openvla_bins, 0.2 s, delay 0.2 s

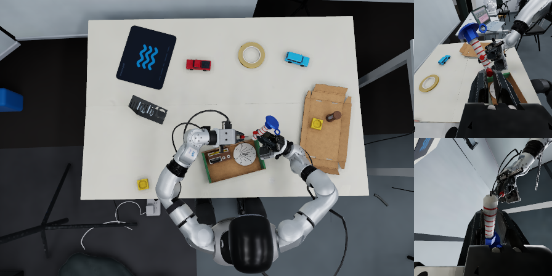R 185 -12 1016, -85 -42 -34, -11 75 -65, 22. L 118 -4 983, 91 -2 41, 4 100 -2, 11. Camera 1222, 0 -11 -99

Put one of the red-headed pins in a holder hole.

128 128 128 128 128 128 0 123 138 149 128 103 137 0
